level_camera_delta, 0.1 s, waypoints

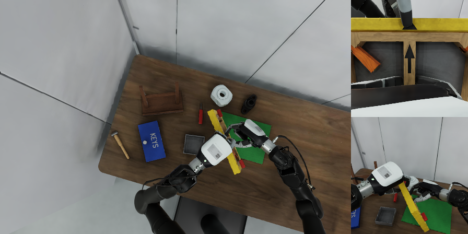R 214 1077 70, -90 21 -38, -38 0 92, 19, tips -54 132 169, -50 170 166, -38 120 98, -57 127 97, -78 130 93. L 183 992 55, 38 91 19, 84 -42 34, 25, tips 61 129 171, 57 175 164, 42 123 105, 60 125 99, 80 126 100. Camera 1218, 0 99 15, 100 0 0

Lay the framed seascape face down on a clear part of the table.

R500503501501501500481t500501500i500499500 L500500500500500500475t500500500i500500500
